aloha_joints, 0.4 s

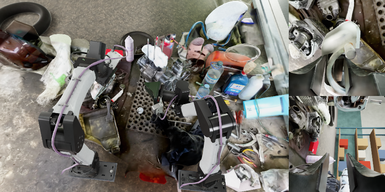R joints 21 116 50 58 -62 -94, 398 42 262, 13 99 -6, 6 6 100, 32. L joints -2 90 83 -50 -1 30, 378 257 320, 55 0 -84, -44 -85 -29, 35. Camera -118 21 1012, 52 3 -85, 10 -99 2
[-0.041, 1.573, 1.454, -0.875, -0.026, 0.518, 0.40, 0.363, 2.024, 0.880, 1.007, -1.078, -1.642, 0.37]

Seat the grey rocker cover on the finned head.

[-0.099, 1.593, 1.483, -0.754, -0.495, 0.601, 0.00, 0.358, 2.034, 0.862, 0.970, -1.049, -1.626, 0.36]
